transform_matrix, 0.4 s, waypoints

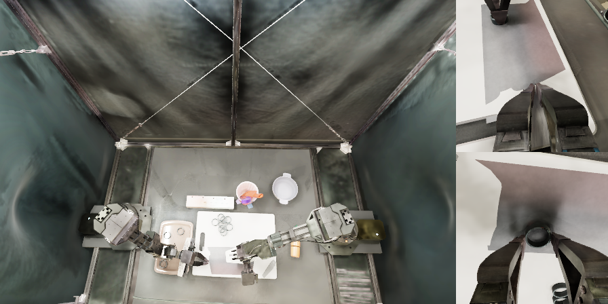R -110 -50 23, -1 2 -100, -13 99 2, 31. L -139 106 16, -15 -86 -49, -98 18 0, 0. Camera -219 15 1234, 45 1 -89, 2 -100 0
right matrix: -0.991 -0.132 -0.007 -0.110 -0.132 0.991 0.019 -0.050 0.004 0.019 -1.000 0.023; gripper: 0.031
left matrix: -0.092 -0.984 -0.152 -0.139 -0.485 0.178 -0.857 0.106 0.870 -0.005 -0.493 0.016; gripper: 0.000

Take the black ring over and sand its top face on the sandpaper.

right matrix: -0.991 -0.133 -0.008 -0.111 -0.133 0.991 0.021 -0.061 0.005 0.022 -1.000 0.037; gripper: 0.014
left matrix: -0.097 -0.984 -0.149 -0.136 -0.499 0.177 -0.849 0.109 0.861 -0.008 -0.508 0.028
